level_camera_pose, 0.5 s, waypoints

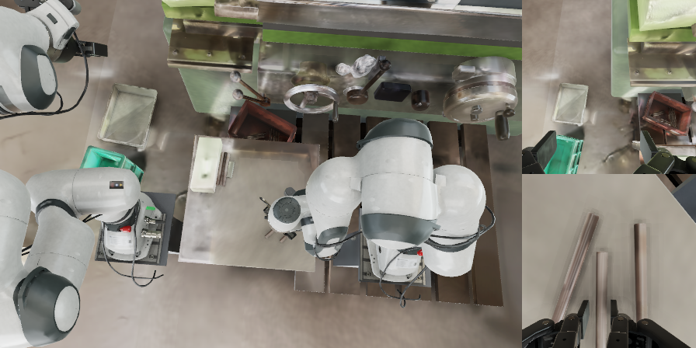R 74 1229 141, 0 100 1, 68 1 -74, 27. L -434 779 528, 4 88 48, 100 0 -8, 89. Camera 1242, 1 97 26, 100 -1 0
R518807285500600501568501426027 L392695382504588548600500492089

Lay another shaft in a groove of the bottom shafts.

R518807285500600500567500426002
